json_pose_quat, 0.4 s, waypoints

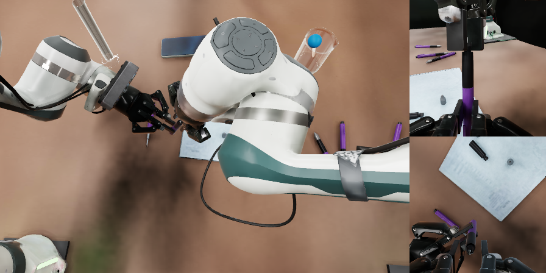R 344 156 186, 12 28 -95, -79 -55 -27, 29. L 358 189 108, -38 -87 -31, -91 40 0, 14. Camera 111 90 748, 33 2 -94, 6 -100 0
{"right": {"position": [0.344, 0.156, 0.186], "rotation": [0.156, -0.879, 0.451, 0.009], "gripper": 0.029}, "left": {"position": [0.358, 0.189, 0.108], "rotation": [0.493, 0.440, -0.678, 0.323], "gripper": 0.014}}

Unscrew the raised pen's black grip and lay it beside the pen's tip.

{"right": {"position": [0.345, 0.162, 0.170], "rotation": [0.154, -0.880, 0.449, 0.011], "gripper": 0.026}, "left": {"position": [0.358, 0.188, 0.109], "rotation": [0.493, 0.439, -0.678, 0.324], "gripper": 0.000}}
